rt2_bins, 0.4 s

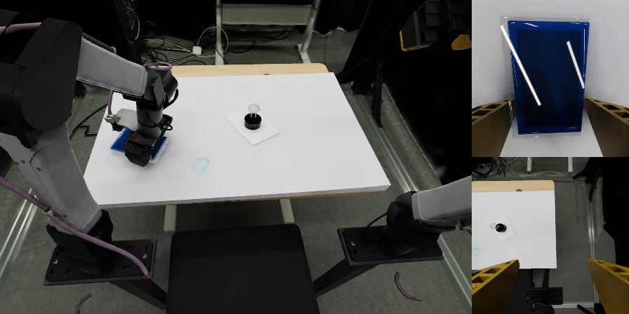R 274 -351 329, 50 1 -86, 1 -100 0, 94. L 308 256 16, 15 26 -95, 94 -34 6, 94. Camera -158 59 579, 59 -6 -80, -7 -100 3

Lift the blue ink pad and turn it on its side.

0 128 128 128 128 128 128 0 127 128 127 131 136 128 0
